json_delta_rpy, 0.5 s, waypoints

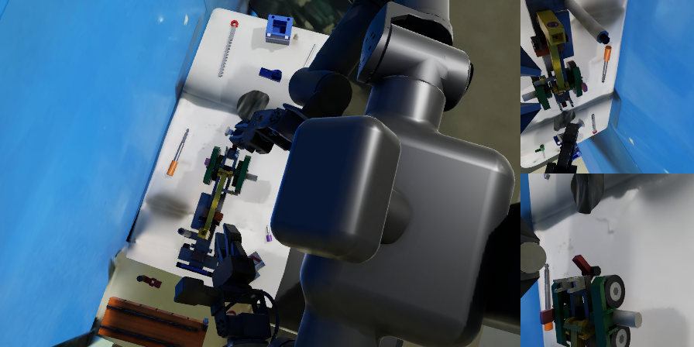R 265 -165 111, 57 0 -82, 8 100 5, 24. L 213 66 159, 46 -73 -50, -33 -66 67, 27. Camera 124 99 1150, 6 -18 -98, -95 -32 0

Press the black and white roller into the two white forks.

{"right": {"position": {"x": 9.6, "y": 33.1, "z": -26.3}, "rotation": {"roll": -3.1, "pitch": -15.3, "yaw": 6.2}, "grip": 0.00}, "left": {"grip": 0.27}}
